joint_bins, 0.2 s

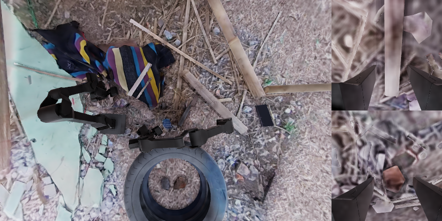R joints 9 150 122 -60 6 68, -75 118 19, 10 7 -99, 54 -84 0, 54. L joints 107 100 32 -22 0 -2, 205 432 0, 0 0 -100, 29 -96 0, 43. Camera 53 4 834, 5 0 -100, 0 -100 0

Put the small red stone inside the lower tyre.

128 129 127 130 128 128 163 128 128 128 128 128 127 128
